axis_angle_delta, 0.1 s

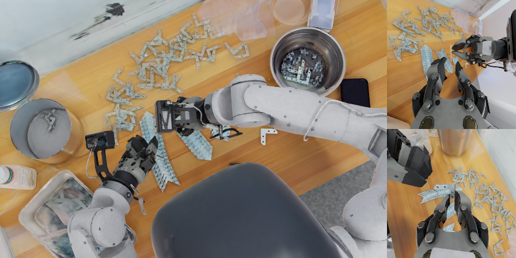R 389 -18 145, 30 71 -64, 93 -37 2, 10. L 351 38 176, 52 -67 -52, -29 -72 63, 20. Camera 172 14 1285, 14 -7 -99, -44 -90 0

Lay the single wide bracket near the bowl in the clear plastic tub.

right position: 0.1 0.0 -0.1; rotation: -0.49 -0.26 -0.83 0.1; gripper: 0.0
left position: 0.4 -0.3 -0.2; rotation: 0.17 -0.96 0.24 0.2; gripper: 2.0
